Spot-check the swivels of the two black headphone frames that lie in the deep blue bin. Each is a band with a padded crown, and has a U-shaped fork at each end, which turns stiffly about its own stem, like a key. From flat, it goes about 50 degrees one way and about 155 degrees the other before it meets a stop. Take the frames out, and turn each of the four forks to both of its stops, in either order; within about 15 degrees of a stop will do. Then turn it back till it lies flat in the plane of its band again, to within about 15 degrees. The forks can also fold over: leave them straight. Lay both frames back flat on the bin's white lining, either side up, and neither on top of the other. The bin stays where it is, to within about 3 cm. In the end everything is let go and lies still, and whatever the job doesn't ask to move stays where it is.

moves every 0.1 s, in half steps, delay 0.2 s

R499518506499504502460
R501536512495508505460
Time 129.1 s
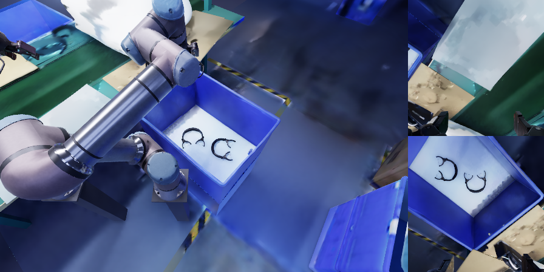C557 R481634428499588548400499499088 L329633430501588547400501502087

R500578525492518508460
R501614537487528514490
R500654549482538517461
R500684560478546520475
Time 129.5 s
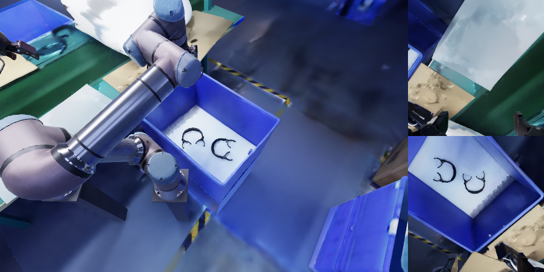C557 R481638430498589546400497502072 L329633430501588547400501502087

R500706566477552522489
R498718568474554521493
R498724568474556521500
R498726568474558519500
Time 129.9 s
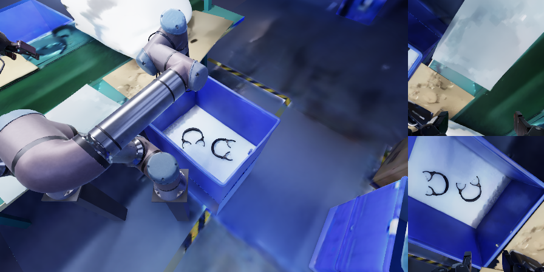C557 R482658436499592539403490520042 L329633430501588547400501502087

R498726568475558516500
R496726569475558516500
R496728569475560514500
R496728569474560513500
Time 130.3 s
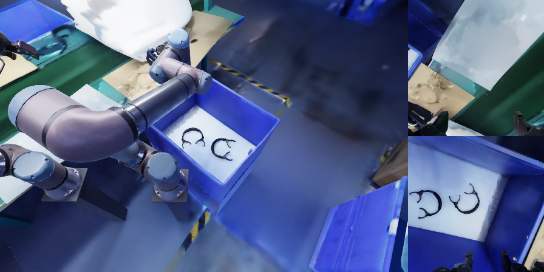C557 R482685445499596529411486544040 L329633430501588547400501502087

R498728568474560513500
R498728568474560511500
R498728568475560508500
R500728568477562508500
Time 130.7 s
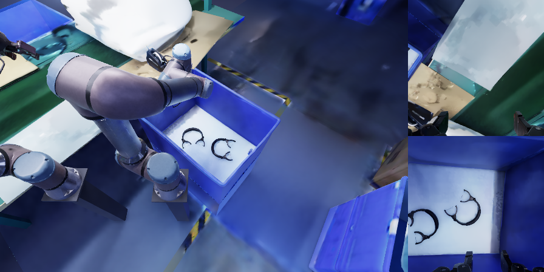C557 R482712453499598519426487566040 L329633430501588547400501502087

R499730562481562507500
R500732558485562506500
R498734550489562505500
R499734546493562504500
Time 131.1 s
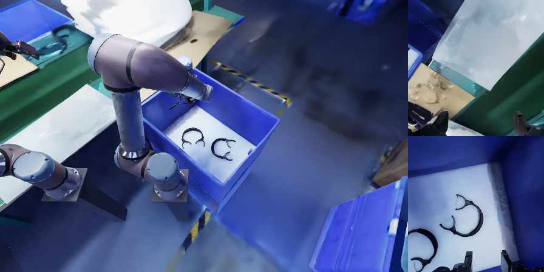C557 R482739462499600510445491583040 L329633430501588547400501502087

R499736537495562503500
R499736531497560503500
R499726523499550502500
R498714517499540502500
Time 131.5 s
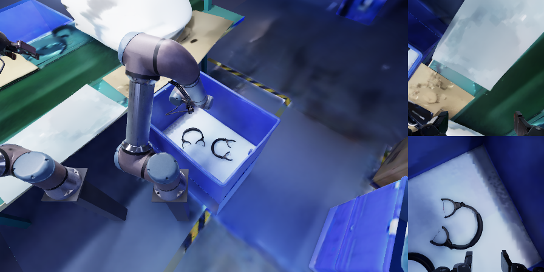C557 R482767467499600506469494595040 L329633430501588547400501502087

R499676511500528500500
R499644504500518500500
R499596502500510500500
R500560500
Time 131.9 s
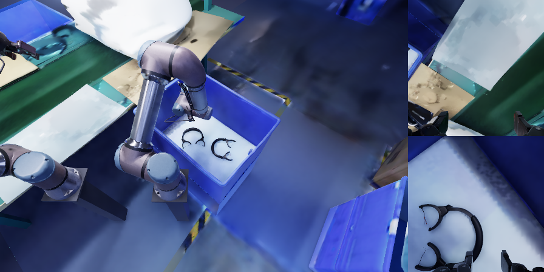C557 R482792470499600505486494599040 L329633430501588547400501502087

R500532500
R500516500
R500508500
R500504500
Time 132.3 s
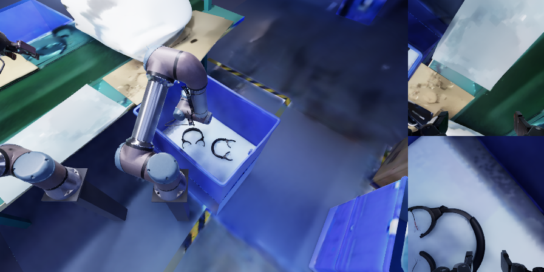C557 R481801470499600505489495599040 L329633430501588547400501502087

hold
hold
hold
hold
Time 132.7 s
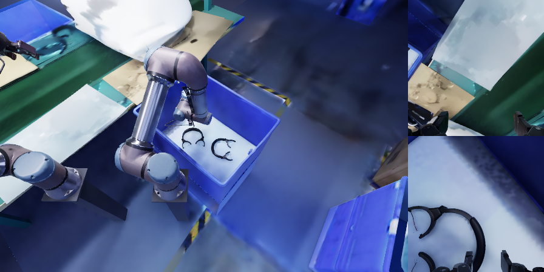C557 R481802470499600505490494599040 L329633430501588547400501502087

hold
R502512500
R502524500
R506560499499500502500
R507592496
R507614496
R505628497
R503612497
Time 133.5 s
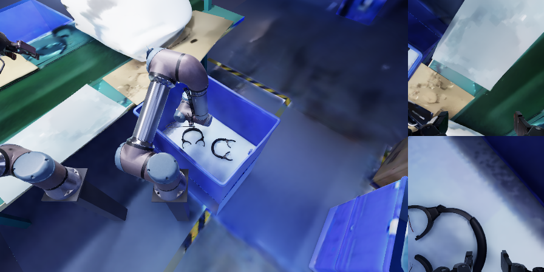C557 R482808470499600505490495599040 L329633430501588547400501502087

R501592498
R501562498
R500538500
R500520500
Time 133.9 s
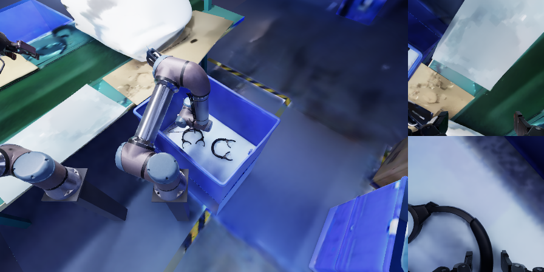C557 R482821470498600505490495599040 L329633430501588547400501502087

R500510500
R500506500500500502460
R500504500500500502460
R500502500500500502460
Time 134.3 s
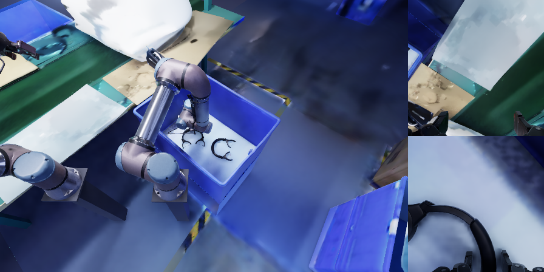C557 R482825470498600505490495599040 L329633430501588547400501502087

hold
R500500500500500500469
R500500500500500500479
R500500500500500500479
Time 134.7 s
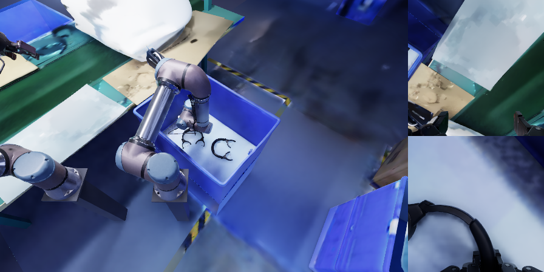C557 R482825470498600505490495599021 L329633430501588547400501502087

R500488500500500500479 L516508504499500496460
R500474500 L533514508499500494460
R500442498 L569530520497500486460
R500412500 L600546529495500481490
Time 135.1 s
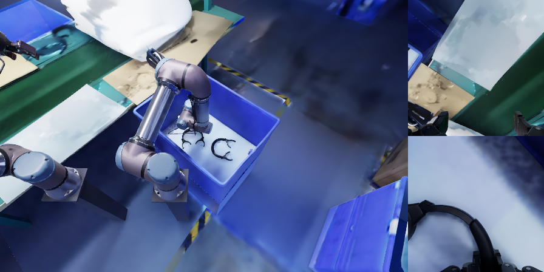C557 R482825470498600505490495599021 L329633430502588547400501502087

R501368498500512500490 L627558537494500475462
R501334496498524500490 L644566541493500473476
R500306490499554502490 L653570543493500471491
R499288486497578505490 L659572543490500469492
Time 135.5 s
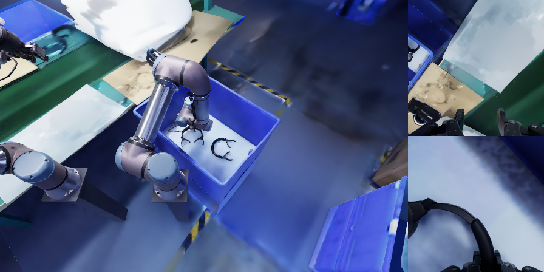C557 R482816469497600505491495599020 L339638433508588546400508502048

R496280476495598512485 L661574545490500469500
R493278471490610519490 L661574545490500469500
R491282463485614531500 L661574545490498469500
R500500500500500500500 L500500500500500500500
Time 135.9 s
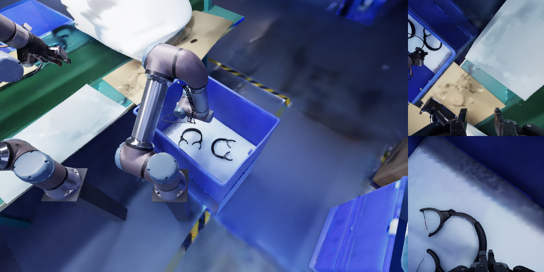C557 R483792468497600505519496598002 L358646439519588543402520501040

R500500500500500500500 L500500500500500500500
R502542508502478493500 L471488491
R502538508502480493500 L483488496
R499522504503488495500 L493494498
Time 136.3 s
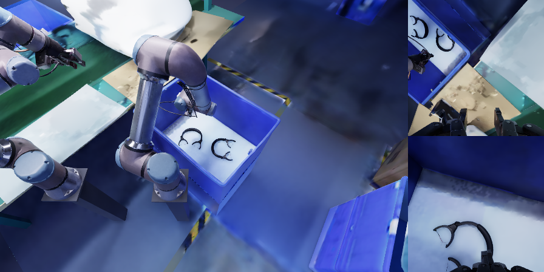C557 R482778466491600503543501591000 L367651441524588541403526501040

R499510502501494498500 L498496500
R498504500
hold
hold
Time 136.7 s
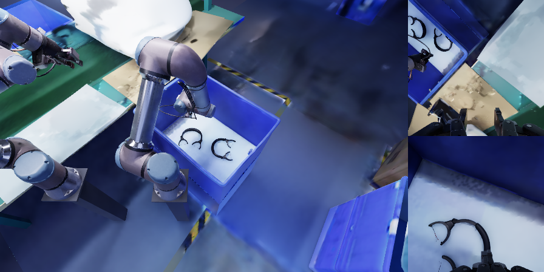C557 R482782467493600504537499593000 L365650441523588542403525501040

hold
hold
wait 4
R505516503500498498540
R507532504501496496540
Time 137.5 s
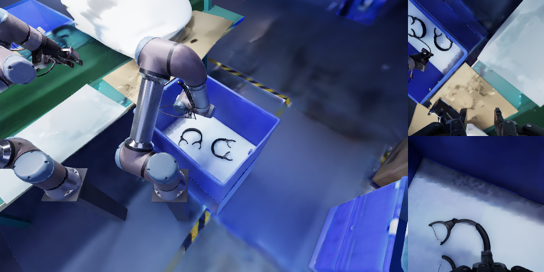C557 R482782467494600504536498593000 L365649441523588542403525501040

R514574507502490491540
R521614509503484489540
R523658511503478489531
R526692512503474489517
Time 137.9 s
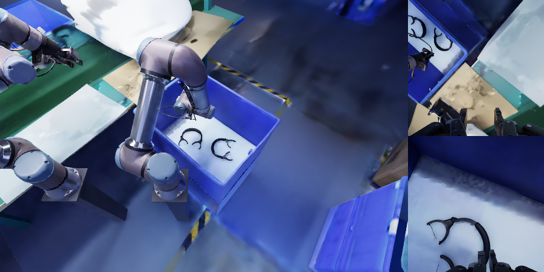C557 R483786467495600504534498594015 L365649441523588542403525501040

R521698509502478491500
R514696507502482493500
R509660502501488496500
R504626501501494498500
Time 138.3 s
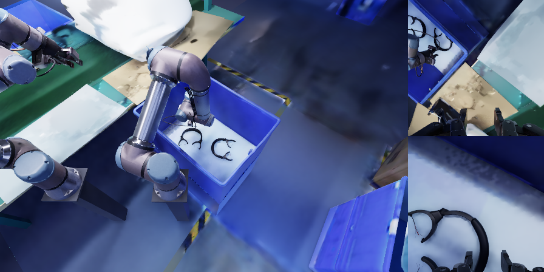C557 R486806469499600505526495597040 L365649441523588542403525501040

R502584500
R502552500
R500528500
R500516500
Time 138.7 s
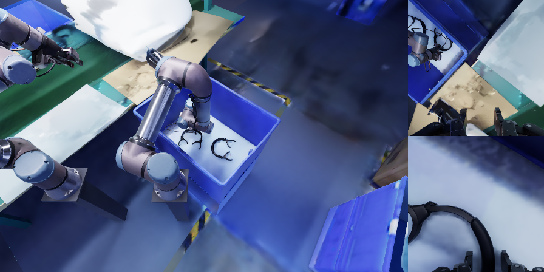C557 R486821469500600505522495597040 L365649441523588542403525501040

R500508500500498500460
R500504502500498500460
R500502502500498500460
hold
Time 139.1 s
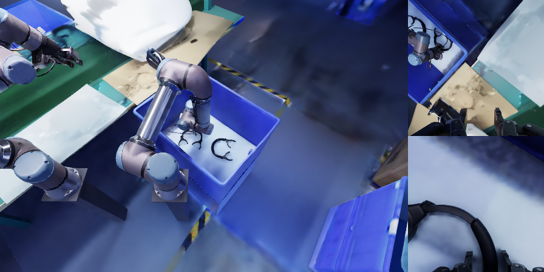C557 R486825469500600506522494597040 L365649441523588542403525501040

R500498500500500500469
R500498498500500500479
R500498498500500500479
R500484498500502500479 L516508504499500496500
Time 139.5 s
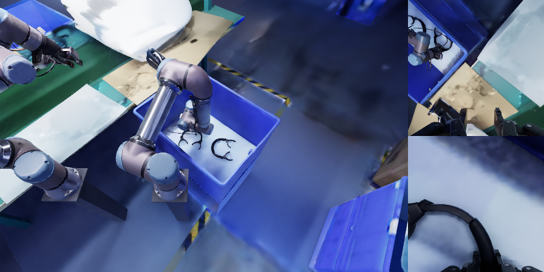C557 R486825469500600506521494598021 L365649441523588542403525501040

R500472500 L531514509499500494500
R500436500 L569532520497500486500
R500406502 L602546528495500481500
R500360498500512500490 L628558536494500475500
R499324496500524502490 L646566540493500471500
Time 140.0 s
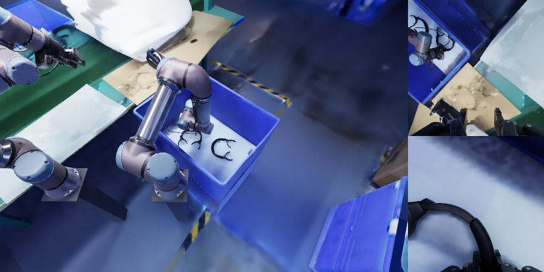C557 R486823469500600506522494597021 L367651442524588542404527501040

R496296491499550504490 L657570542492500469500
R494278485499570506490 L663572544492500469500
R490270476494586516490 L665574544490500467500
R486268468491596523490 L666574546490498467500
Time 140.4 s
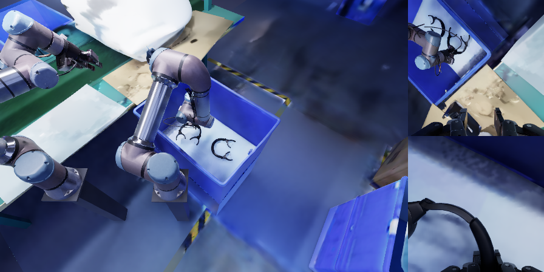C557 R486803468500600505531495595021 L385659447535585539408538500040

R482266459482600537490 L666576546490498467500
R478266452475602549490 L666576546492498467500
R474266447467602560490 L666576546492500467500
R472266443461600565490 L665576544492500467500
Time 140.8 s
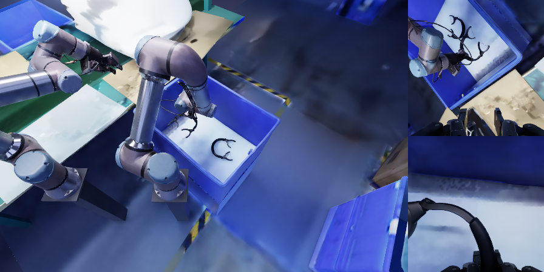C557 R485776465493600503564502577021 L405667453546581536414550497040

R472264443453598567490 L667574543492500467500
R472262445446596567490 L668572545492500467500
R475272449441588562490 L666570546492500469500
R475284450440580558490 L663570544492500469500
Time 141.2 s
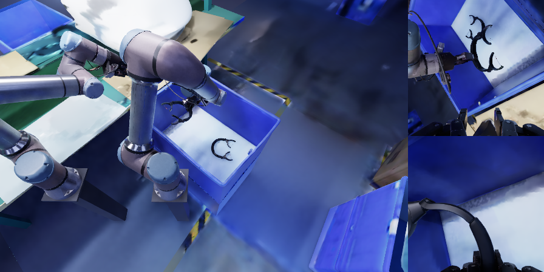C557 R482748459467594496585532543021 L424677458557575534421561495040

R480320460447564546490 L639560538493500473500
R484356469456550538490 L617550531494500477500
R491402480469534524490 L579534522496500484500
R495440489481520515490 L551520514498500490500
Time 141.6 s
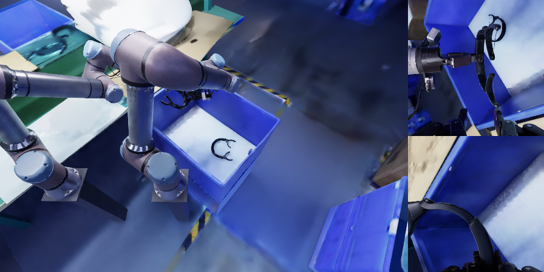C557 R479723453443581490582558503021 L443685464566569531429571493040

R499466494490512509490 L529510507
R500482498497506503490 L516504504
R500490500 L509500502
R500494502 L504500501
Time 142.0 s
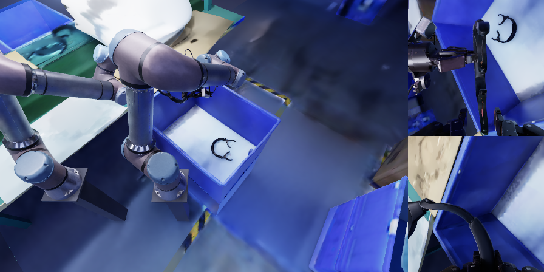C557 R478715451435576489576564489021 L450688465569566531433574492040

hold
hold
hold
hold
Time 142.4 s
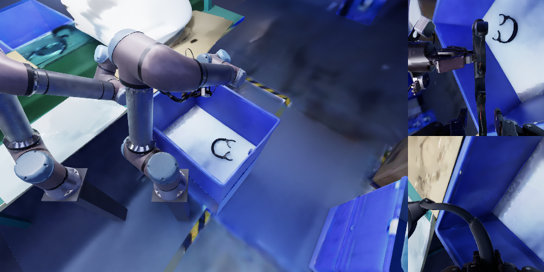C557 R478713451435575489576564488021 L451688466569565531433574492040

hold
L509510504498500500500
L519520510496500499500
L542544519494498499500
L561566528491498498500
L565570531491496498500
L563570530491496498500
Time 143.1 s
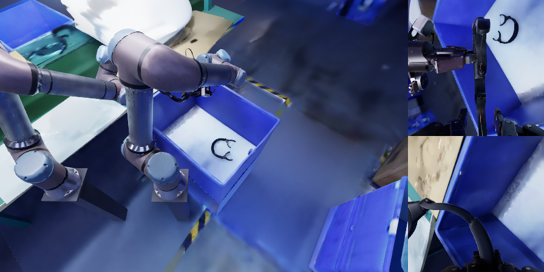C557 R478713451435575490576564488021 L453690466569566530434574491040

L545550522494498499500
L526532512
L512516507
L504506501
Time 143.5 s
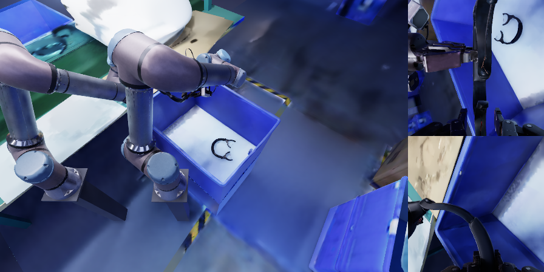C557 R478713451435575490576564488021 L461698470569566528434574487040

L502502500500500500460
L500502500500500500460
L500502500493494498460
L500502500488488495490
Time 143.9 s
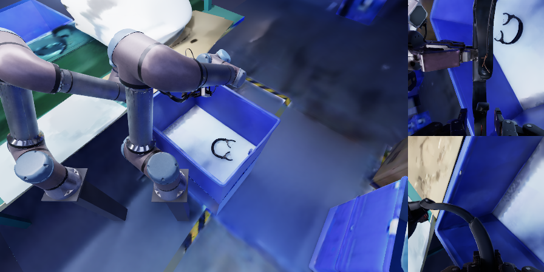C557 R478714451435575490576564488021 L462700471569566528434574487040

L500502500459460483469
L500500500429434472483
L498500500404410462483
L498500500388394456483
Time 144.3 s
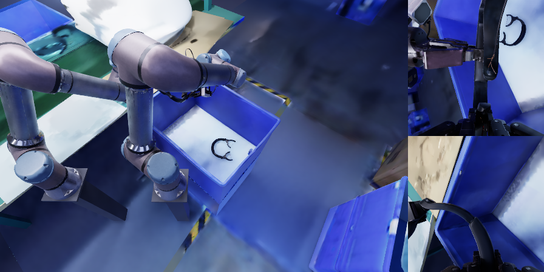C557 R478714451435575490576564488021 L462700471569566528437575478016

L498502500406412463490
L498502500431434472490
L498502500456460482490
L500502500477478491490
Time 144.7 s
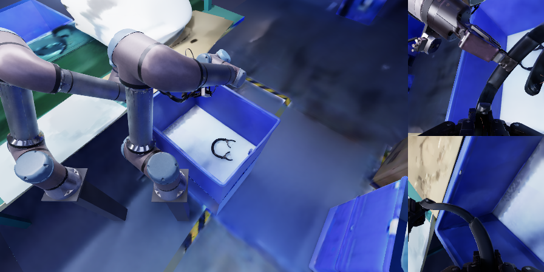C557 R478714451435575489576564488021 L462699471569566528467564431016

L500502498520518507490
L500502498557554523490
L498502499590586538490
L500502498610606545490
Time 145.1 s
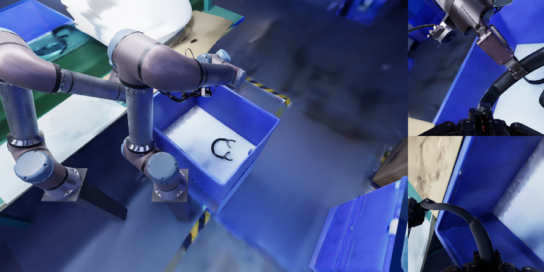C557 R478714451435575489576564488021 L462699471570566528477558422016

L500502498622616550490
L500502498628622553490
L500500500631624554490
L500498500635628555490
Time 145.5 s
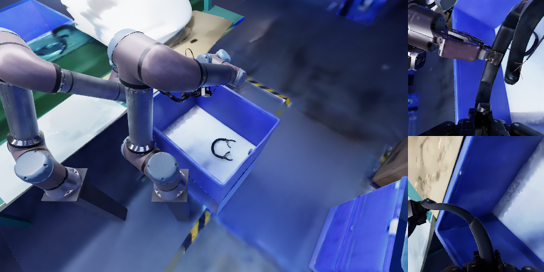C557 R478713451435575490576564488020 L462700471569566528447574458016

L500498500640632556490
L500498500642636558490
L500496500614608546490
L500496498587582534490
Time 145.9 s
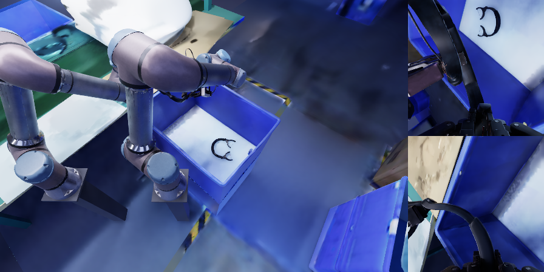C557 R478714451435575490576564488020 L462700471569566528428565523016

L500496498559556522490
L500496498532532513490
L500496498516516506490
L500496498507508502490
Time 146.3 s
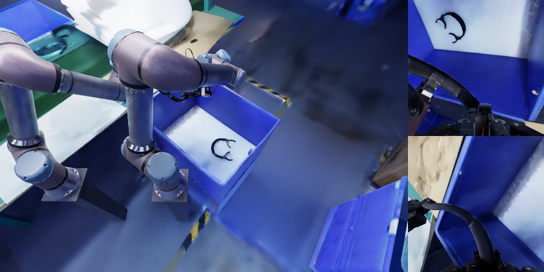C557 R478713451435575490576564488020 L462700471569566528440531574016

hold
hold
hold
hold
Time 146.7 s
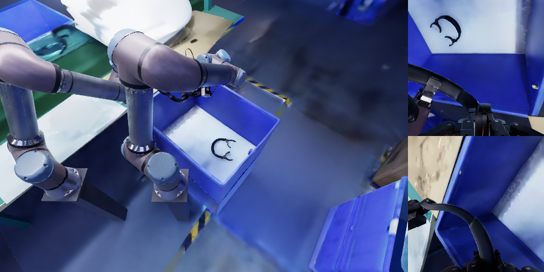C557 R478714451435575489576564488020 L462700471569566528444525579016

hold
hold
hold
hold
hold
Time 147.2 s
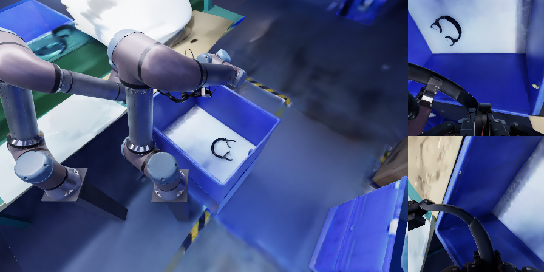C557 R478714451435575489576564488021 L462700470570566528444526579016

L500502502532528513490
L500502502564558525490
L500502502592586537490
L500502500612606544490
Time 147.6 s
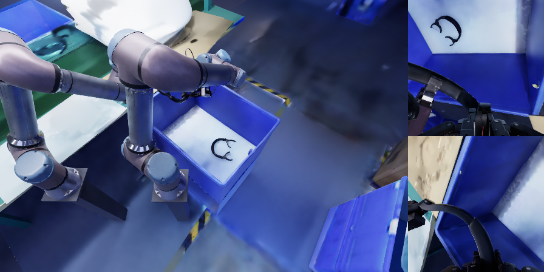C557 R478713451435575489576564488021 L462699471570566528446523581016

L500504500622616550490
L501504498626620551490
L501504498629624555490
L501504498633626556490
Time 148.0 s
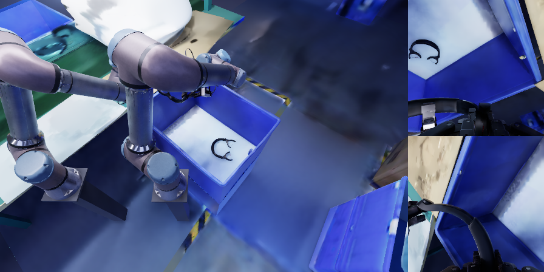C557 R478714451435575489576564488021 L462699471570566528481479596016

L501506498608604545490
L501506498585582537490
L501506498558556525490
L501506498532532515490
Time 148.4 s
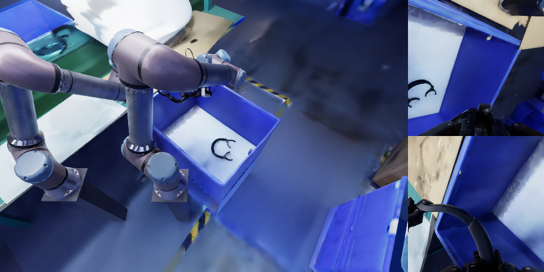C557 R478714451435575489576564488021 L462699471570566528529438573016

L501506498484486496490
L501508498443448479490
L501508498408414463490
L501508498386394454490
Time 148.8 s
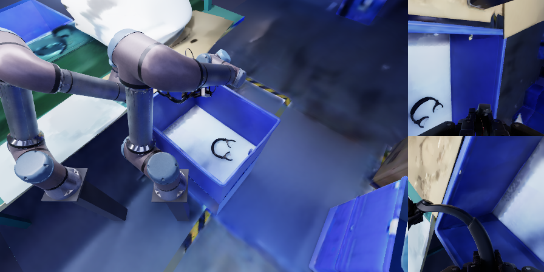C557 R478714451435575489576564488021 L462699471570566528543430557016

L501506498374382451490
L501506496370378448490
L501506496365374447490
L500506498361370446490
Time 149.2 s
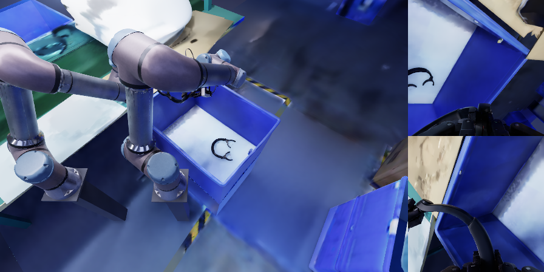C557 R478714451435575489576564488021 L462699471570566529503457590016

L500506498356366443490
L500506498354362441490
L500506498349358440490
L498506500345354439490
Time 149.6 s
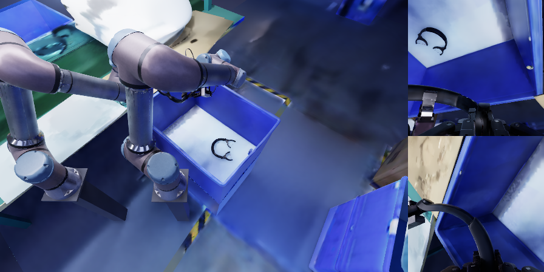C557 R478714451435575490576564488021 L462699471570566528461502592016

L498506500343350438490
L498506500338348435490
L498506500372380449490
L498506500405412464490
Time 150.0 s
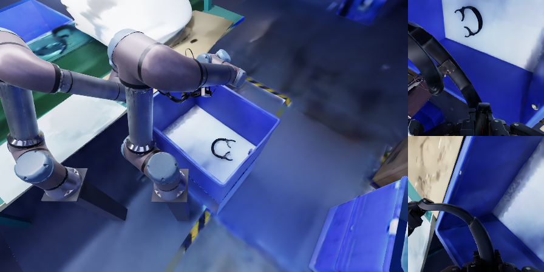C557 R478713451435575490576564488021 L462699471570566528430555545016

L498506500437442477490
L498506500466470488490
L498506500487488497523
L498506500498498500523
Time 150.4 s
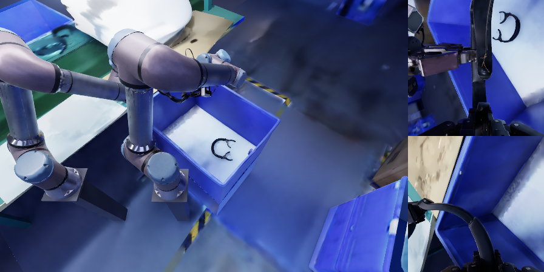C557 R478713451435575489576564488021 L462699470570566528434574491016

R500502510502496501490 L501508494496504501523
R501504520507492502490 L503508487494508501523
R499508548516482504490 L507508469485518499521
R494512569522474505490 L510506456479526497506
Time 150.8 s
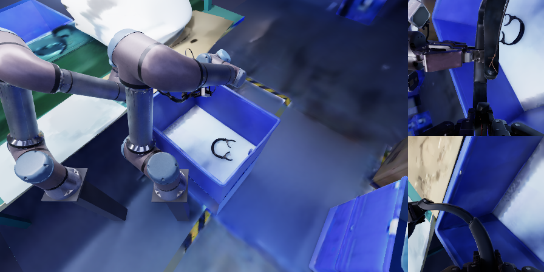C557 R478713451435575490576564488021 L462699470570566527435575486026

R490512593529466507490 L512504439472534495500
R486512609533462508490 L511502429466538494500
R481508614535460508490 L508502424464540495500
R477506615535460508490 L506500424463540493500
